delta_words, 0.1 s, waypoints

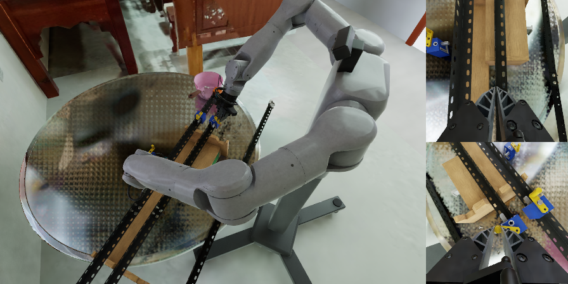R 29 797 761, -31 93 -18, -50 0 87, 11. L -173 833 437, 13 95 28, 90 0 -43, 2. Camera 940, 0 78 62, 100 0 0

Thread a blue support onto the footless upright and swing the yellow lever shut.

R left 3 near 3 cw 5 close 11 L right 0 tipaway 0 close 2
